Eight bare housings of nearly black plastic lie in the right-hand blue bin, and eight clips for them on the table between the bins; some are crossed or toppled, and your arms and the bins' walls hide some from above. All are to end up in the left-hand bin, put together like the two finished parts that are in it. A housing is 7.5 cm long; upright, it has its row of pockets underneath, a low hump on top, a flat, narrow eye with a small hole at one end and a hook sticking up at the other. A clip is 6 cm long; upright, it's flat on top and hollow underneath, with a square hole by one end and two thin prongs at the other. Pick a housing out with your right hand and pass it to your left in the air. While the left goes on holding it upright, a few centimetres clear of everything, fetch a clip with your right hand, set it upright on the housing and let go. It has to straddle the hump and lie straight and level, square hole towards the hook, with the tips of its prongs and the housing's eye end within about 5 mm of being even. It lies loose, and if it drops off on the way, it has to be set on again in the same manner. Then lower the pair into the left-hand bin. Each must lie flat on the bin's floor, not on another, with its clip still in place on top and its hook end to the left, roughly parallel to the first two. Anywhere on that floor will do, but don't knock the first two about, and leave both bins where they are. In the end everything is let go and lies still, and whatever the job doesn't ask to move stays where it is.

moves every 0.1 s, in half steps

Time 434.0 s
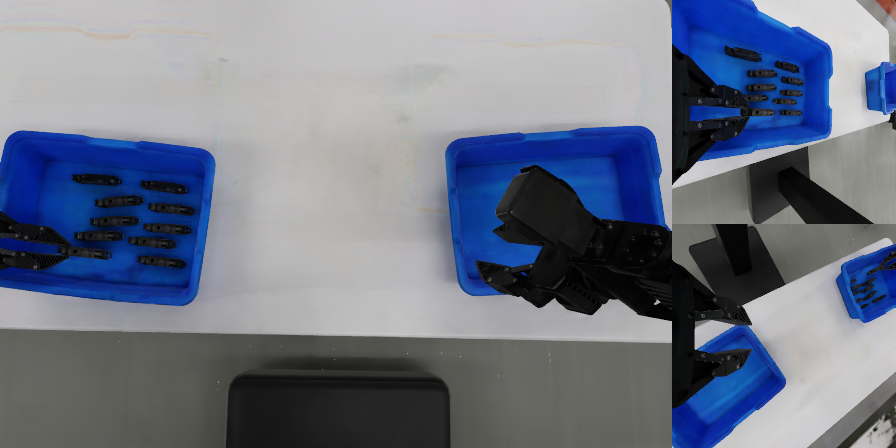C581 R548659264471594517552500586039e623576208 L398699268561579495490501400013e382609207

L498506498
hold
hold
hold
hold
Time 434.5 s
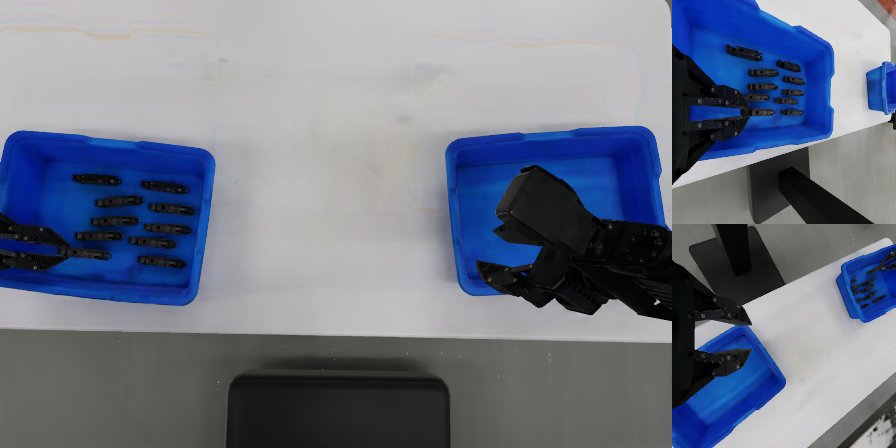C581 R548659264471594517552500586039e623576208 L397699268561579495490500400013e382610208

hold
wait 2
L500516498
L500528498
L499528496
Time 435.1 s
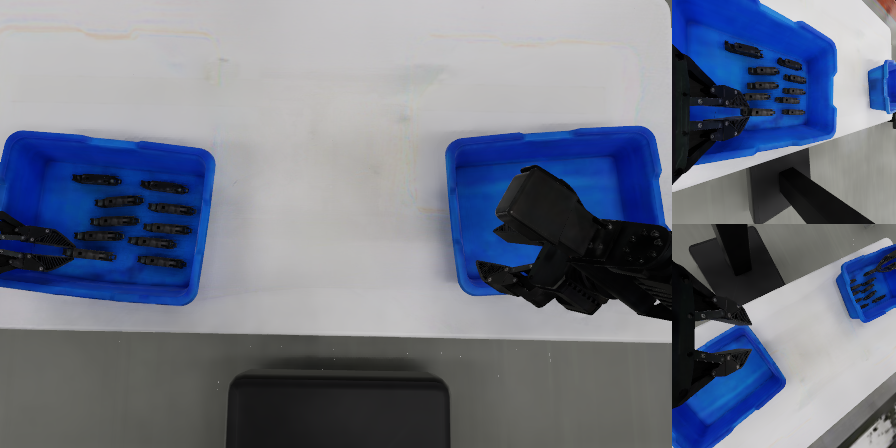C581 R548659264471594517552500586039e623576208 L398702268562579494490501401013e384613209

L496522499
L496520499
L498516500
L496512499500498500509
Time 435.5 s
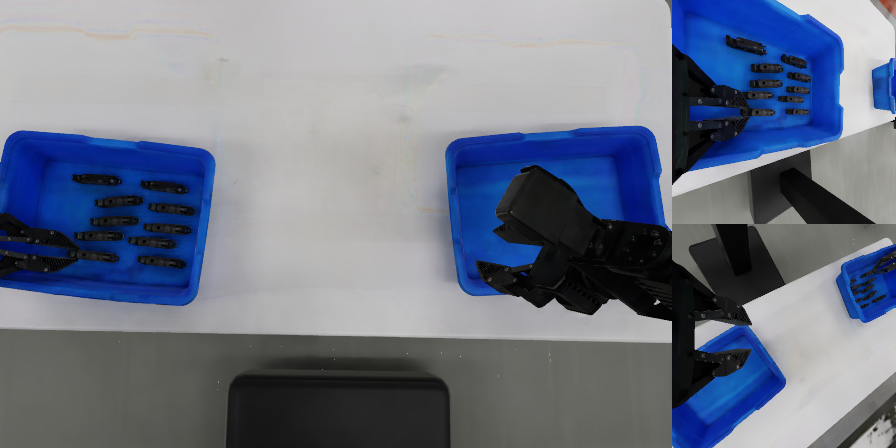C581 R548659264471594517552500586039e623576208 L398706268562579494490501400013e387617211

L498510500
L498510498499500506500
L500508500501500510500
L500500500502500514500
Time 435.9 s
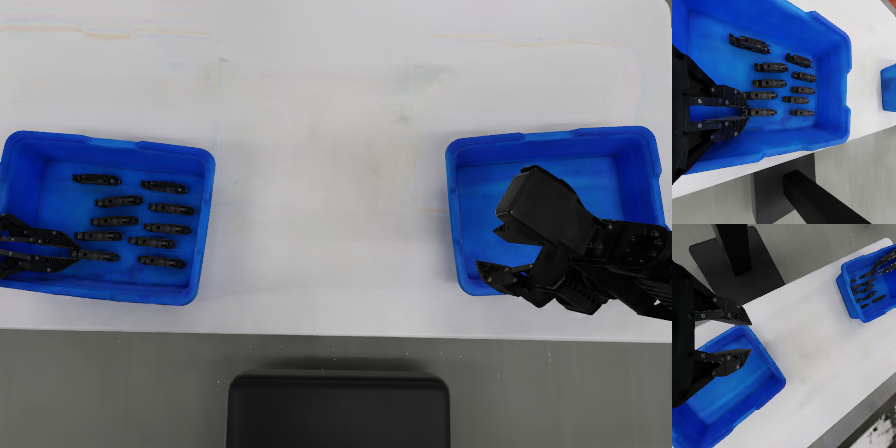C581 R548659264471594517552500586039e623576208 L397708268559581495491501400014e386615210

L502500498502502518500
L502500498501502524500
L504500499502502529500
L504500497502502531500
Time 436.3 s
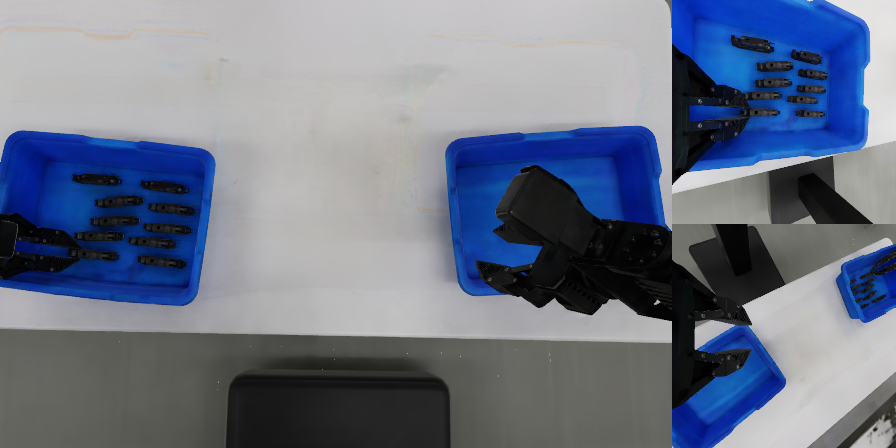C581 R548659264471594517552500586039e623576208 L396708268541591497492500400014e378603203

L506500497502502531500
L508500499504502531500
L508500499504502531500
L508500499503502525500
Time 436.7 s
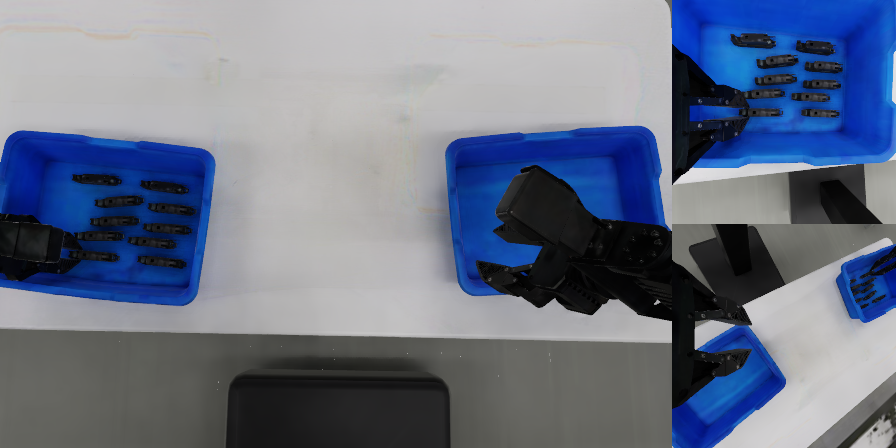C581 R548659264471594517552500586039e623576208 L396709268521598498492500400014e375599199

L508500499503502521500
L502500500502500516500
L502500500500500512500
L500500500501502506514
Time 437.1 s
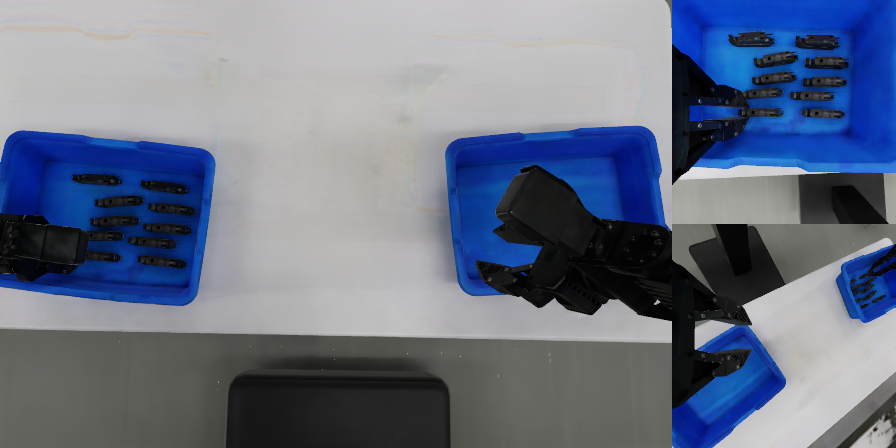C581 R548659264471594517552500586039e623576208 L397709268510600499492500400014e375598199

hold
hold
L498500502500500500493
L498500502500500500490
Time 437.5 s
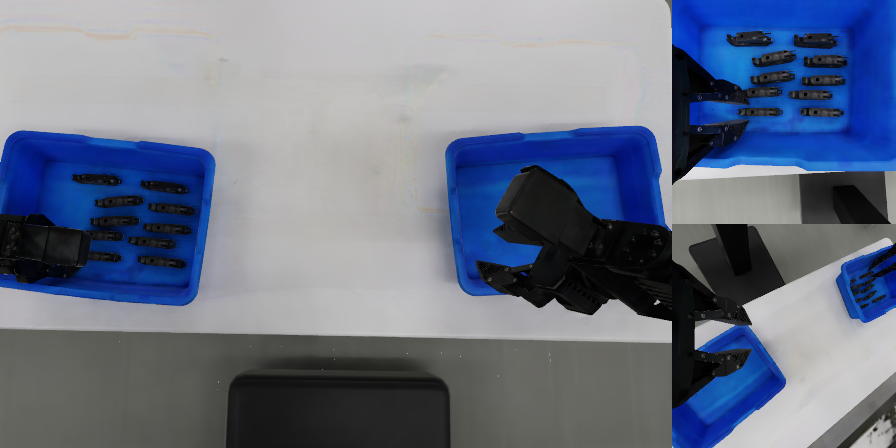C581 R548659264471594517552500586039e623576208 L397709268509600499491500400022e375598199

L498500500500500500492
hold
hold
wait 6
L500490502
